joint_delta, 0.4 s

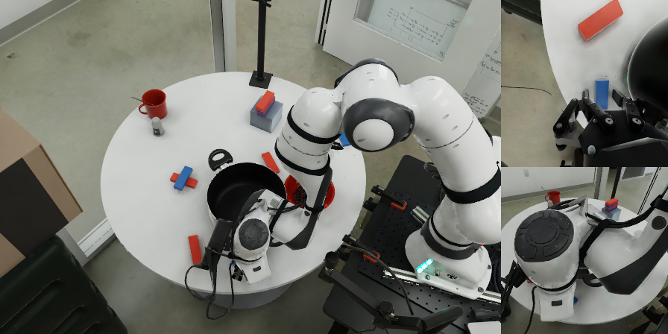R joints 10 46 18 -121 -75 156 -99, 447 263 16, 17 -11 -98, 21 -97 15, 58. Camera 170 679 1243, 30 -48 -82, -85 -53 1

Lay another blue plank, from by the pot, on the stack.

R499497501497501499500460
